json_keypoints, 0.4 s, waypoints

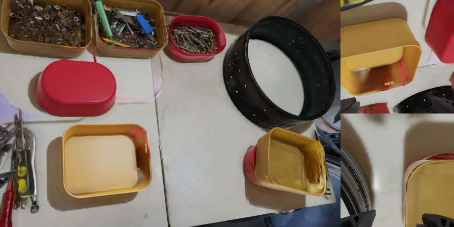R 283 -535 226, -12 0 -99, -94 31 12, 36. L 252 242 180, 19 -75 -63, 97 4 25, 56. Camera 152 203 720, 28 -42 -86, -12 -91 41
{"right": {"points": [298.3, -534.4, 345.2, 310.0, -543.4, 222.8, 257.0, -525.7, 229.4]}, "left": {"points": [228.5, 331.6, 255.6, 288.7, 243.2, 189.2, 215.0, 240.2, 170.0]}}

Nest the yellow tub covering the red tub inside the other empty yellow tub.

{"right": {"points": [289.5, -511.3, 295.6, 298.7, -517.2, 173.1, 247.2, -500.4, 180.6]}, "left": {"points": [228.3, 331.7, 255.6, 288.2, 243.4, 189.0, 215.1, 240.4, 170.0]}}
